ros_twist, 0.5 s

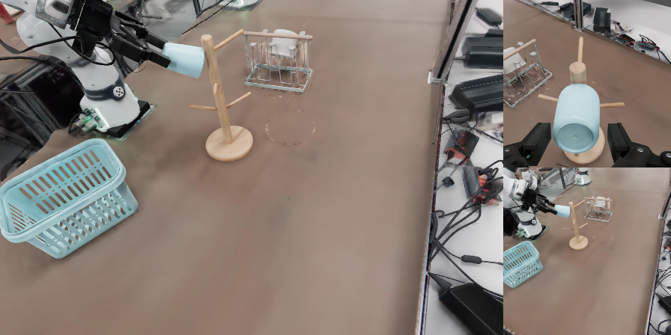R 366 -55 328, 56 46 -68, 64 -77 1, 63. Camera 840 -536 643, -36 56 -75, 90 41 -12

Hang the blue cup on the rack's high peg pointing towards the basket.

twist: {linear: {x: -0.054, y: -0.046, z: 0.066}, angular: {x: 0.00, y: 0.00, z: 0.00}}
gripper: {position: 0.063}
